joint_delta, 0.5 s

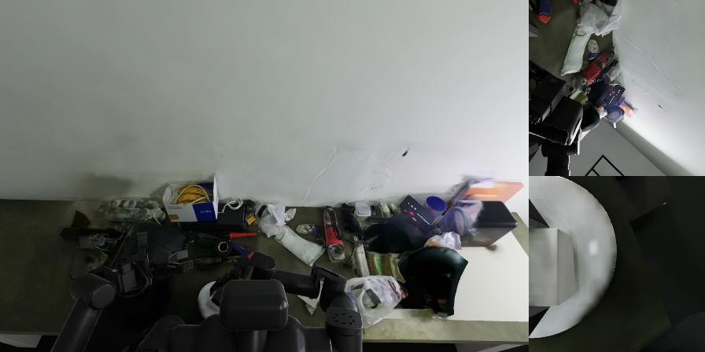R joints -45 -17 78 -109 22 20 74, 234 146 49, -25 42 -87, 50 83 25, 65. L joints 46 53 60 -138 101 53 -32, 286 224 313, 39 -90 -20, -68 -42 60, 92. Camera -118 -17 1206, 67 -1 -74, 1 -100 2

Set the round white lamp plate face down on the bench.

R494497510505496499489459 L500500500500500500500501
